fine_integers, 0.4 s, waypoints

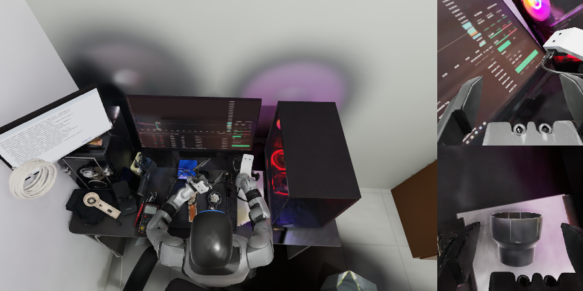R 420 -162 43, 60 -29 -74, -27 -95 16, 82. L 372 8 194, 65 -72 23, -54 -66 -53, 80. Camera -151 10 1206, 53 -2 -85, 1 -100 2
41990,-16208,4280,27067,-2946,9903,8200,37183,829,19386,13915,-11831,22927,8018

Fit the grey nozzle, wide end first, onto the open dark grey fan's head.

42910,-16442,3167,27249,-2918,9952,8360,37186,817,19394,13920,-11812,22940,8134
